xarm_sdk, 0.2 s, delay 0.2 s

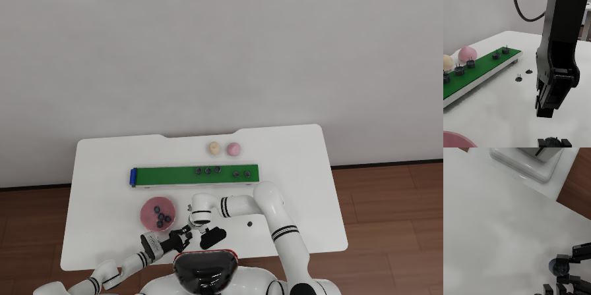R 249 72 99, 1 19 -98, -47 87 16, 9. L 222 98 60, 41 -75 -53, -88 -48 0, 23. Camera 65 -43 1296, 40 -2 -92, -8 -100 -1
right.set_servo_cartesian([248.7, 72.3, 99.1, 170.8, 5.7, -152.8])
right.set_gripper_position(131)
left.set_servo_cartesian([222.5, 98.2, 60.0, -179.9, -58.3, -61.6])
left.set_gripper_position(327)

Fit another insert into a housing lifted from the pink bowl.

right.set_servo_cartesian([262.1, 10.7, 97.1, 172.1, 5.2, -154.2])
right.set_gripper_position(207)
left.set_servo_cartesian([304.9, 93.8, 82.4, -180.3, -55.6, -49.6])
left.set_gripper_position(247)
